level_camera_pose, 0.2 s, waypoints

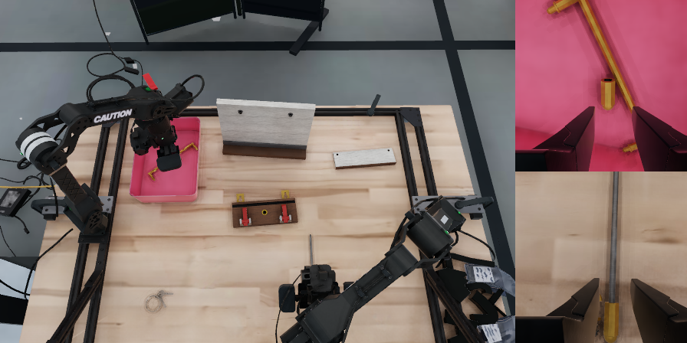R 136 986 137, 1 88 48, 100 -2 3, 21. L -253 979 511, 1 100 -1, -25 1 97, 25. Camera 1041, -1 91 41, 100 1 0
R534747284501588548600498503021 L437745378501600499475501597025

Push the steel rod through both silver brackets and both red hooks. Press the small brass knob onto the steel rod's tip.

R534747284500587549600500499021 L437745378501600499475501597024
